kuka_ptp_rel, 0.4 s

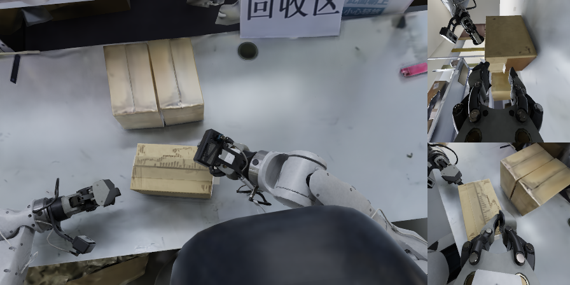R joints -70 -62 51 -126 -56 -7 55, 357 42 183, 44 75 -50, 86 -51 0, 0. L joints 92 -39 -77 -76 129 29 80, 297 267 106, 20 -98 -8, -2 8 -100, 38. Camera 191 34 969, 22 -3 -97, -12 -99 0

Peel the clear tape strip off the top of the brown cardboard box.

L: PTP_REL {A1 -11.27, A2 -2.74, A3 6.77, A4 9.69, A5 0.00, A6 0.01, A7 2.61}
L: GRIP(39.5)
